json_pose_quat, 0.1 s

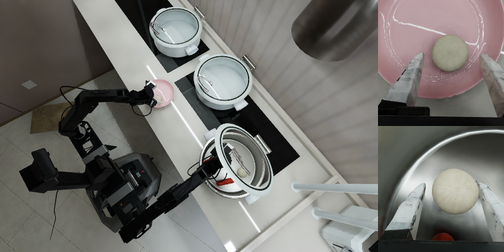R 634 -322 61, 78 13 -62, 17 -99 0, 65. L 507 167 51, 59 12 -80, 21 -98 1, 67. Camera 371 -336 1009, 19 24 -95, 79 -61 0
{"right": {"position": [0.634, -0.322, 0.061], "rotation": [0.037, -0.896, -0.076, -0.436], "gripper": 0.065}, "left": {"position": [0.507, 0.167, 0.051], "rotation": [0.029, -0.942, -0.102, -0.318], "gripper": 0.067}}

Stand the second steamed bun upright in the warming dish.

{"right": {"position": [0.628, -0.324, 0.068], "rotation": [0.044, -0.897, -0.072, -0.434]}, "left": {"position": [0.513, 0.170, 0.029], "rotation": [0.031, -0.945, -0.095, -0.312]}}
